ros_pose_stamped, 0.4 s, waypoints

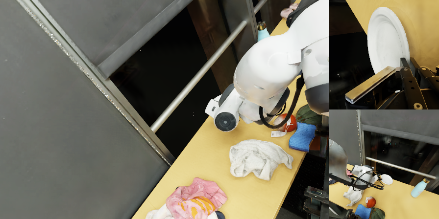R 736 -217 43, 41 -67 -61, -31 53 -79, 8. Camera 310 365 743, 69 -44 -58, -72 -52 -46
pose: {position: {x: 0.7360, y: -0.2168, z: 0.0430}, orientation: {x: -0.238, y: 0.866, z: -0.422, w: 0.122}}
gripper: {position: 0.0080}

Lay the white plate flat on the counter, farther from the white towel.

pose: {position: {x: 0.7141, y: -0.2243, z: 0.1325}, orientation: {x: -0.234, y: 0.867, z: -0.425, w: 0.115}}
gripper: {position: 0.0000}
